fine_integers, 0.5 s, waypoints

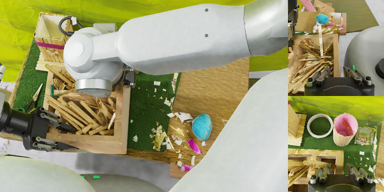R 397 -79 73, 31 -2 -95, 1 -100 2, 35. L 256 18 71, -2 -67 -74, -100 3 0, 32. Camera 2 -198 877, 41 7 -91, 3 -100 -6
39733,-7890,7286,30847,159,4835,3548,25553,1837,7148,17626,-18177,6829,3164

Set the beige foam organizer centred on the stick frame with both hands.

39701,-7916,10218,30848,160,4881,3636,25547,1953,10117,17634,-18157,6835,3216
